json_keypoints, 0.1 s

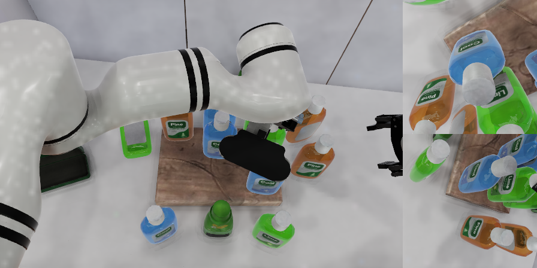R 351 -227 285, 40 16 -90, 85 30 43, 57. L 437 -71 213, 37 -21 -91, 47 88 -1, 30. Camera 102 55 764, 48 2 -88, 4 -100 0
{"right": {"points": [303.0, -245.8, 393.3, 318.7, -238.4, 268.5, 384.1, -215.5, 301.7]}, "left": {"points": [392.8, -46.3, 321.8, 448.6, -48.9, 212.6, 424.9, -93.5, 213.2]}}

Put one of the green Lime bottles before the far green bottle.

{"right": {"points": [302.8, -245.7, 393.2, 319.1, -238.0, 268.7, 383.4, -215.5, 301.4]}, "left": {"points": [394.1, -47.0, 319.4, 443.2, -63.3, 210.6, 433.9, -80.9, 210.9]}}
